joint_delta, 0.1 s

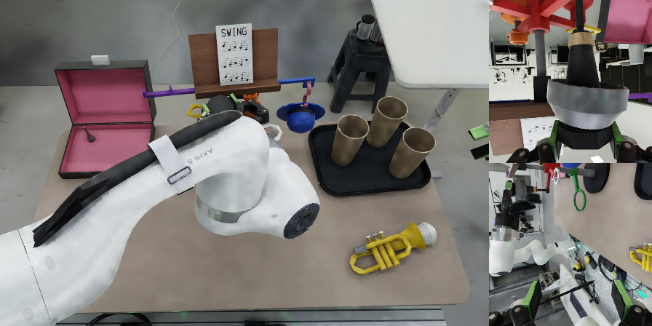R joints 3 -6 -37 -105 44 64 -31, 414 -463 380, -8 86 -50, 8 -49 -87, 87. L joints -19 -3 -38 -111 78 104 74, 514 43 405, 88 39 -26, -40 91 0, 57. Camera -1 -8 982, 54 0 -84, -2 -100 -1

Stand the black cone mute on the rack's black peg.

L500500500493503503493460
